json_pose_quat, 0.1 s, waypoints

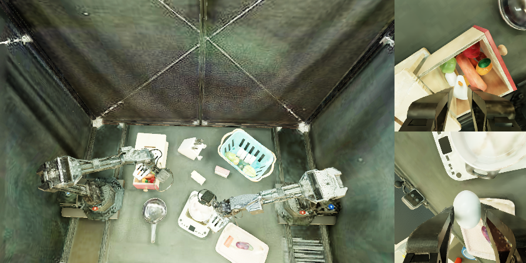R -112 -73 140, -24 28 -93, 71 -60 -36, 33. L 128 250 119, 3 15 -99, -83 55 5, 20. Camera -210 6 1259, 43 1 -90, 3 -100 0
{"right": {"position": [-0.112, -0.073, 0.140], "rotation": [0.181, -0.893, -0.409, 0.049], "gripper": 0.033}, "left": {"position": [0.128, 0.250, 0.119], "rotation": [0.049, -0.470, 0.879, 0.057], "gripper": 0.020}}

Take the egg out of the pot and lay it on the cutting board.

{"right": {"position": [-0.144, -0.113, 0.138], "rotation": [0.157, -0.875, -0.456, 0.047], "gripper": 0.000}, "left": {"rotation": [0.048, -0.473, 0.878, 0.056], "gripper": 0.019}}
